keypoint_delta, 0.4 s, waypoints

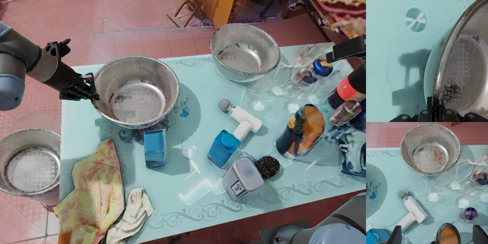R 387 337 376, -9 88 47, 98 0 20, 88. L -227 640 444, 49 86 13, 84 -50 22, 10. Camera 751, 8 86 50, 100 -9 0

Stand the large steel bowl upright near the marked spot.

L525498510492504499508495504
